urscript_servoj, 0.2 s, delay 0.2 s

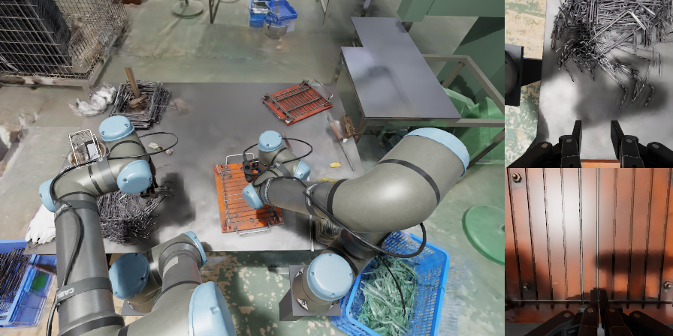R joints -48 -93 -134 -43 89 -58, 385 -121 35, 3 0 -100, 99 17 3, 6. L joints -62 -54 -133 -84 89 -72, 275 271 194, 1 0 -100, 99 16 1, 36. Camera -166 -45 980, 57 -2 -82, 0 -100 2
servoj([-0.8397, -1.6272, -2.3362, -0.7503, 1.5448, -1.0110]) # right
rq_move(238) # right
servoj([-1.0853, -0.9499, -2.3131, -1.4683, 1.5519, -1.2496]) # left
rq_move(149) # left

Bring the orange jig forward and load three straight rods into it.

servoj([-0.9010, -1.3990, -2.3581, -0.9558, 1.5535, -0.8404]) # right
rq_move(150) # left
